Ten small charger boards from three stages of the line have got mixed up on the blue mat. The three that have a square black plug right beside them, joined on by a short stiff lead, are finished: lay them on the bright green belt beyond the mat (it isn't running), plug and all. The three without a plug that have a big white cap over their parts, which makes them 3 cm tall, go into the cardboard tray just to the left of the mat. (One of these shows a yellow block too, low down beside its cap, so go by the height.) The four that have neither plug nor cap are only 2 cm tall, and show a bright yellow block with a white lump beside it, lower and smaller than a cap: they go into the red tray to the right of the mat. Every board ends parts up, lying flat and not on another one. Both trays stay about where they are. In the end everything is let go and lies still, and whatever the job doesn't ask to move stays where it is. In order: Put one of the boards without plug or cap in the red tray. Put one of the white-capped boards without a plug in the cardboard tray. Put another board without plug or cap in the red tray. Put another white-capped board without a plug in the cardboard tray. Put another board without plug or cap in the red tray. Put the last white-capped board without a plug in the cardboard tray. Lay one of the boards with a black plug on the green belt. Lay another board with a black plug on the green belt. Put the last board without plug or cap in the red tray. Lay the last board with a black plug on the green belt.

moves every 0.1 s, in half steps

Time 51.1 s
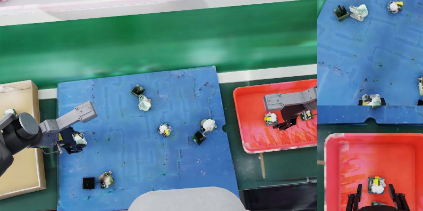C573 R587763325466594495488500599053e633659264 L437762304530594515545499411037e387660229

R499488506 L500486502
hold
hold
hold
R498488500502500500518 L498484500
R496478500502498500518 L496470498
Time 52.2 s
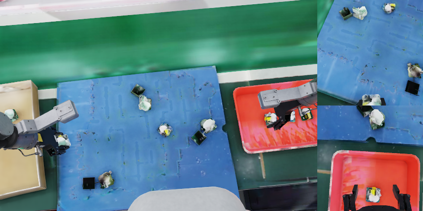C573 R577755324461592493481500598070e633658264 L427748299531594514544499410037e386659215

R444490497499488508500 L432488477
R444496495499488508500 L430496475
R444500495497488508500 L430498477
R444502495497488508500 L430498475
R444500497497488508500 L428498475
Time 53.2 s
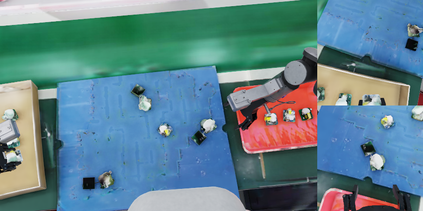C573 R551754322451585481463499593070e625660277 L394749287531594515544500410037e389659201

R474506497498494504500 L470522483
R472506497498494504500 L475524489
R472508495498494504500 L475524489
R478506498 L481520492
R484506500500498502500 L485514492
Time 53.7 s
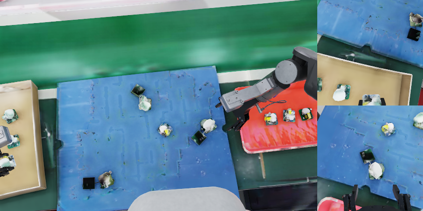C573 R546755322450584478460500592070e622661281 L389753284530594515545500411037e388658202

R486506499 L492514495
R490506499500498502500 L494514497
R490506499 L496514500
R490506499500498502500 L496514500
R490506499 L498514500
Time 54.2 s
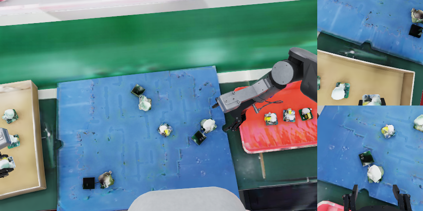C573 R544757321450583478459499591070e621662282 L387756284530594515545500411037e388658203

R492506499 L498512498
R494504499 L498506498
R496502500
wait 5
R484508494 L500512502
R471516487500502500500 L500524502
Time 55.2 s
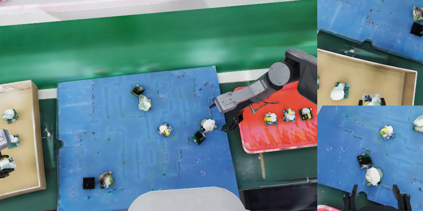C573 R541758321449583478459499591070e620663283 L387759284530594515545500411037e388659205

R468524481498504500500 L500530498
R470530481 L500530496
R479536484 L500534498
R485538486 L500538498
R497530494 L500530496
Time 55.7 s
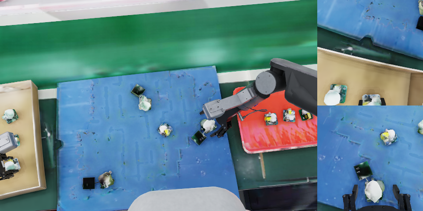C573 R535766318448583479461499592070e617666286 L387767284530594515545500411037e387659209

R501522494 L500522496
R502512498500502500460 L500510500500500500518
R502506498500500500460 L500504500500500500518
R502502498500500500460 L500500500500500500515
R504502498500500500462
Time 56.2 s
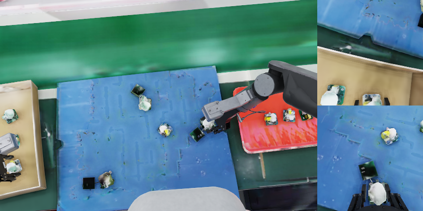C573 R535767318448583479461499592036e616667286 L387769284530594515545500411052e387659210

R504502498498500500465
R504502498498500498465
R504502498500500498465
R502490498 L500488500
R502478498 L500476498
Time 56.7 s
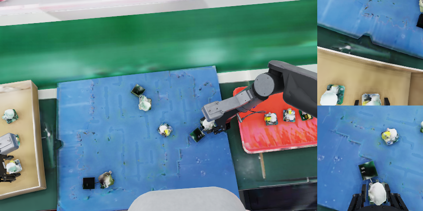C573 R535766318448583479461499592036e617667286 L387768283531594515545499411052e387659210

R504464500 L500462502
R502456502 L500456502
R502470502e513498487 L500470504
R502488502e509506491 L500488504
R504500498
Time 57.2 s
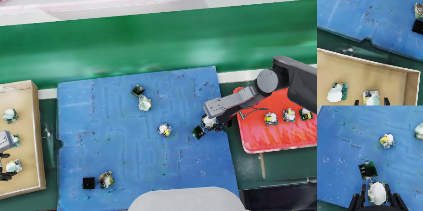C573 R535760318448583479461499592036e619665284 L387762284531594515545500411052e388659206

R504502498
hold
hold
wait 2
R501490506500504500490 L502488498500500500518
R501480514500508500490 L504474498500500500518
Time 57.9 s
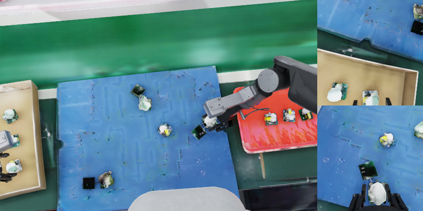C573 R535759319448583480463500593036e619665283 L387760283530594515545499411063e388658204

R494474536500516500490 L516456500502500498512
R491476551500522500490 L528446497504500496500
R488482561502524500490 L543450494505502494500
R486488561502524500490 L551458491505502492500
R486494563500526500490 L559472490505502490500
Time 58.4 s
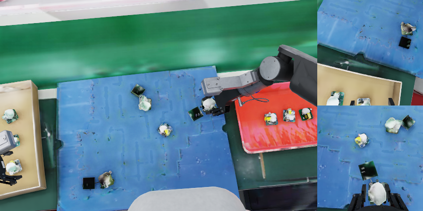C573 R533755332445583491483500598036e618665285 L397749281535592517544500410069e390658196

R486498563500526500490 L563482488505500490500
R486500561500526500490e487520511 L566492486505500490500
R486500559500526500490e487522509 L568498485505502490500e508480481
R484500559500526502490 L566502484505502490500e507478487
R484500557500526502490 L566504478503502490500
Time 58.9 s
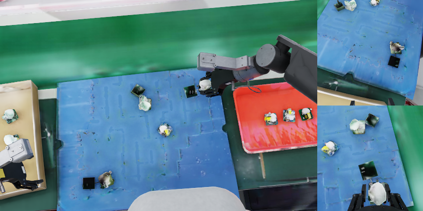C573 R531755348444583504507500600036e614668288 L413747278543588521543501410069e392655190

R486500559500526500490 L566502480503502490500
R486502559500524500490 L568502483503502490500
R484500561502524500490 L568502483503500490500
R484500559500526500490 L568502481503500490500
R484500559500526500490 L568502481503502490500
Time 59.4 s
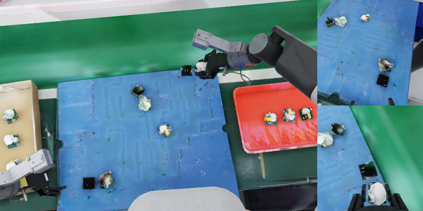C573 R528755363447583517531500595036e608671292 L430747274550584524542500409069e394654187

R484500559500526500490e471526513 L568502483505502488500e502482500
R484504559500526500490e469530513 L568510483505500488500e497480508
R483508553500524502490 L560518480501500492500
R487508531500514502490 L542514484499502494500
R489510525500510500490 L531516491501502494500
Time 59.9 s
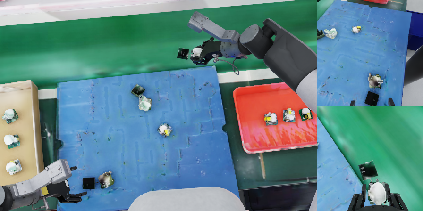C573 R526756376451583527549500587036e602676295 L443749271555579526542500409069e394651188

R491512527500512500490 L527520495
R490512523500510500490 L525522490500502496500
R492510517500508500490 L523518492
R492508515500508500490 L517516496
R493508509 L510514497
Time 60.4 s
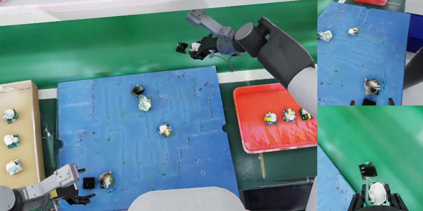C573 R525759381454583532556499583036e597678296 L448753270557578526541500409069e392652191

R493508505 L506514497
R495510506500502500490 L504514496500500498500
R495510506 L502514498
R494510503500502502490 L502516498
R494506503 L502512498e494496518
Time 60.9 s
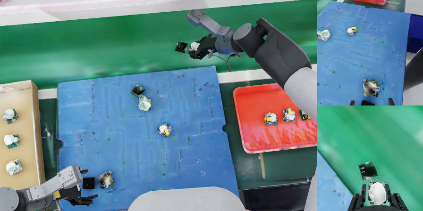C573 R525761383454583532557500582036e596679297 L449756270558577527541500409069e391653193

R496504500 L500506498
R496500500 L498504498
R494498499
R496498500
R496498500
R496498500
R496498500
R496498500
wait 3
R498508502 L517508508500498500500
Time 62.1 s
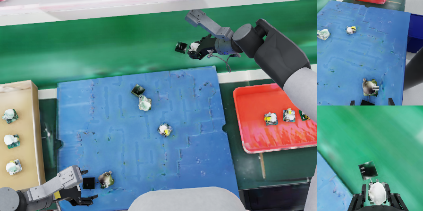C573 R525761383454583532557500582036e595680297 L449757270558577527542500409069e391653196

R498516502 L536518518500496500500
R500524498 L549524515500496498500
R502528496 L547526513
R502532496 L535532508
R502536496 L525536507
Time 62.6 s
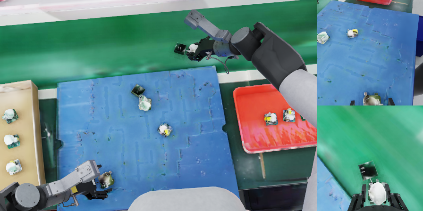C573 R524766383454582533558500582036e593682297 L458764275557577529545501411069e388657206

R503530494 L512530501
R503522494 L504522496
R502512496498500498518 L500512496498500500460
R500508498498500498518 L500504496498500500460
R500506498500500498516 L500500498500500500460
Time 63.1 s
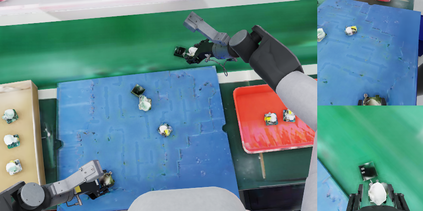C573 R524769383454583533558500582051e592683297 L459767275557577529544500410038e387660210

R502504498 L500500498500500500461
R504504496 L500500498500500500464
R506506499 L500500498500500500464
R508506499 L500500498500500500464
R508494499 L500488498
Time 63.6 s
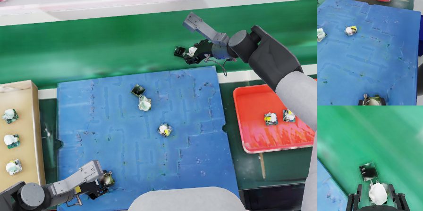C573 R524769383454583533557499582053e592683297 L459767275557577529545500410037e387659209

R506482499 L500476498
R506466501 L502462502
R506456503 L500456502
R506472503 L500470504
R506490503 L500488504
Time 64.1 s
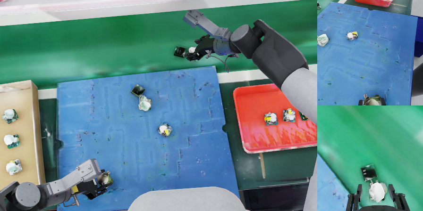C573 R524762383454583533557499582053e595680297 L459760275557577529545500410037e388657204

R506502499
R506502499
R506502501
R506502501
R506502501
R504502500
R504502500
R504502500
R504502498
R504502498
R504502500
R504502500
R504502500
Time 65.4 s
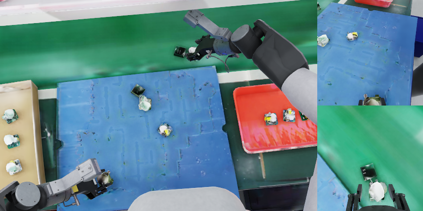C573 R524762383455583533558499582053e595680297 L459760275557577529544500410037e388657204

hold
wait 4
R502492496498500500518 L501490508
R501484492498500500518 L500480518498498500490
R496474480500500498511 L500476542500494500490
R491470469 L500476562502494500490
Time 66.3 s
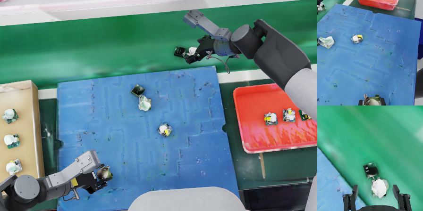C573 R524759380456584532558499582070e597679296 L459756280557577529547499412037e388657205

R488472459498500498500 L501484572502494500490
R488478457 L499492574502494502490
R486486454498500498500 L497498574502494502490
R487492452496500496500 L499498574502494500490
R487498450 L497500576502492500490
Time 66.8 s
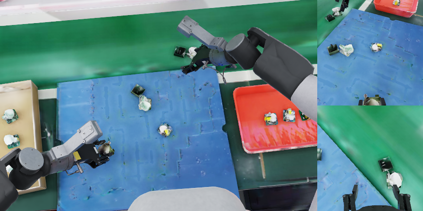C573 R521755368459586531558499581070e603678293 L459754298555577533553499415037e386661217

R487498450498500498500e516518483 L499500576502494502490
R489502449496500496500e514520485 L499502574502494502490
R485500448 L499500576502492500490
R485500450496500498500 L497502574502492500490
R489502451 L497500574502494502490
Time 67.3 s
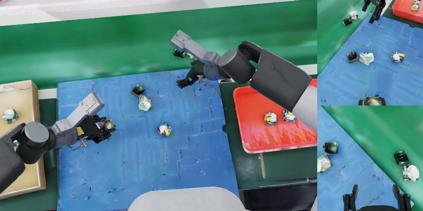C573 R517755356461588529559499581070e606682290 L459755316553577537558499419037e387665230

R487500450496500496500 L499500574502494502490e512526545
R489502449 L499500576502492500490e512530543
R485500450498500498500 L501504570500492500490
R487502448496500496500 L499504570500494500490
R485500448e502494500 L501500572500494500490
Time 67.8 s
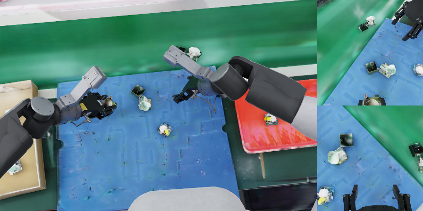C573 R514755344465590526559500580070e607685288 L459755333550577540563499422037e391670242

R483500450498500498500e502490502 L499500574500492500490
R489500453498500496500 L501500574502492500490
R489500453496500496500 L499502574502492502490
R487500448 L499500574500492502490
R483498448498500498500 L499498576500492500490e530526545
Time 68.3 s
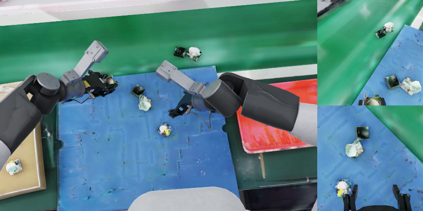C573 R512755332468592525560499580070e607685288 L458754352547577543568500427037e397673254

R483500448496500496500e493490509 L501498574502494500490e532526543
R481502448e491484513 L501504572500492500490
R484500454498498496500 L501508570500492500490
R486502454 L500506566500492500490
R487500471 L500504544
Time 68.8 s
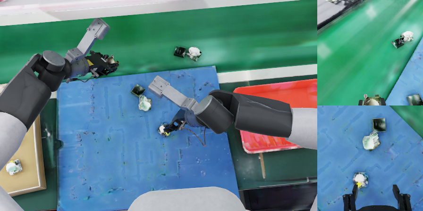C573 R508755321471593523560500580070e605684290 L458755368544577546573500431037e405677264

R491504473498498498500 L500506536
R493504473e491490511 L499512534502496500490
R491504473e491488511 L499512532
R494502483500500498500 L500512524
R495502485 L500510520
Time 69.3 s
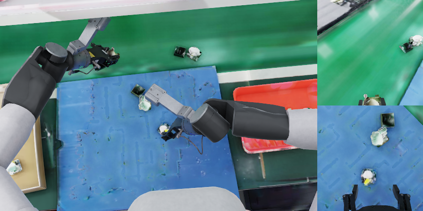C573 R507756315472594522561499580070e604683291 L458757375543577547574500433037e410679269

R495502489 L501508512
R497504492 L501510508500498500490
R497504490 L501512506
R497506490e493492507 L499514508
R495506489498500498500e493492507 L499514508
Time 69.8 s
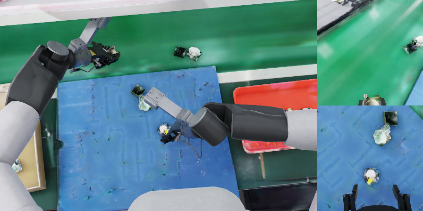C573 R506757313473594521561500579070e603683291 L458759377543576548575500433037e412680271

R497504492 L499514506
R497502494 L502512504
R498502496 L500508502
R498502496 L500504500
L500504500
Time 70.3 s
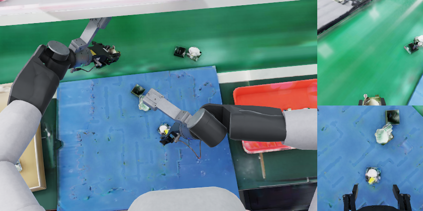C573 R506758313473594521561499579070e603682292 L458760378543576548575500433037e414681272

Le502510496
hold
L502504500
hold
hold
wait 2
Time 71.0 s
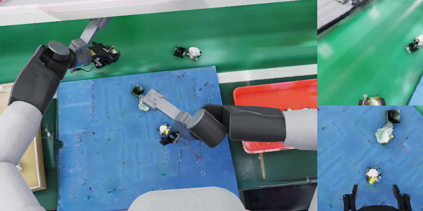C573 R506758312473594521561499580070e602683292 L458761378543577548575500433037e414682272

hold
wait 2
R491510505 L500508500
R483518510500504500500 L500518500
R483526510 L500524498
R485530509498504500500 L500524498498498502490
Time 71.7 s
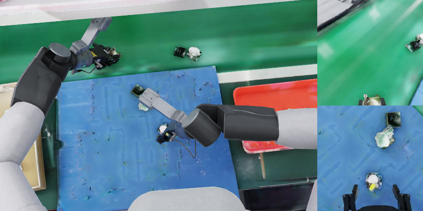C573 R503761314474594522562499578070e599685293 L458764378543577548575500434037e415683272

R489534505 L500526498
R490536503 L500530500
R496530502 L498528498
R500522500 L498520498
R500510500500502500460 L500508500500500500518
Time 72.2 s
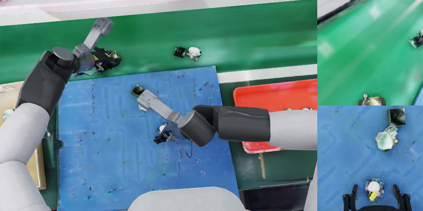C573 R502768315474594522563499578064e597687293 L458769378542577548575500434037e418686273

R500504498500500500460 L500504500500500500518
R500500498500500500460 L500502500500500500516
R500500498500500500461
R502500500498500500465
R500500500498500500465
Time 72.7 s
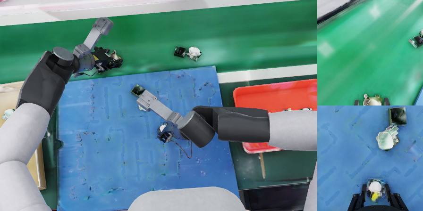C573 R502768315474594522563499578036e597688293 L458769378542577548575500434053e418686273

R502500500500500500465
R502488500 L500488498
R502476500 L500476498
R501462506 L498460502
R501454508 L498452504
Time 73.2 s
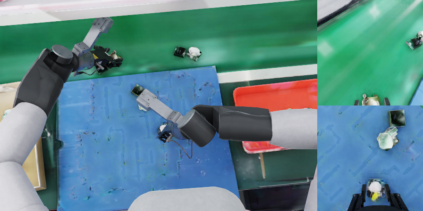C573 R502764314474594521563500578036e597686293 L459765378542577547575499434053e416684272

R501470506 L498468504
R501488506 L498486504
R502498504 L498498502
R502498504
R502498504 L498498502
R502498504 L498498502
R502498504
hold
